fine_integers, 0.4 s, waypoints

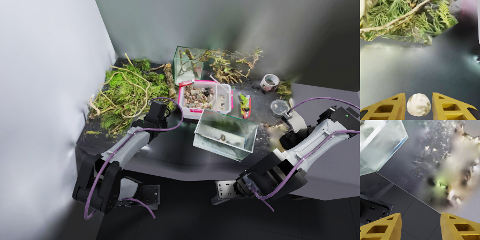R 139 -387 218, 26 9 -96, 35 -94 0, 32. L 313 121 106, 58 -4 -81, -9 -100 -1, 21. Camera -104 45 891, 47 -3 -88, -7 -100 0
13892,-38698,21807,-30162,-5442,-4269,3241,31257,12123,10578,29711,-1427,9585,2132

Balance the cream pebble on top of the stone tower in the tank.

13893,-38696,21805,-30161,-5442,-4269,3230,30561,6009,15196,27451,-7061,9354,1722
